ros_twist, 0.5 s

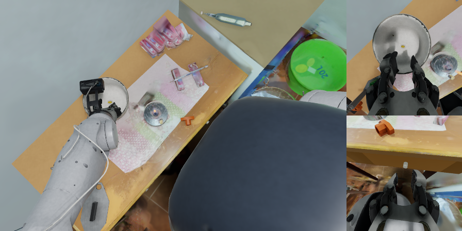R 158 -205 53, 91 3 -42, 4 -100 0, 36. L 505 -15 183, 40 -36 -84, -69 -72 -2, 31. Camera 198 25 1087, 12 -16 -98, -80 -59 0

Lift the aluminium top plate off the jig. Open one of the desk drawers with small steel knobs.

right_twist: {linear: {x: 0.000, y: 0.000, z: 0.006}, angular: {x: 0.00, y: 0.00, z: 0.01}}
right_gripper: {position: 0.036}
left_twist: {linear: {x: -0.116, y: 0.073, z: 0.047}, angular: {x: -0.06, y: -0.15, z: 0.18}}
left_gripper: {position: 0.031}
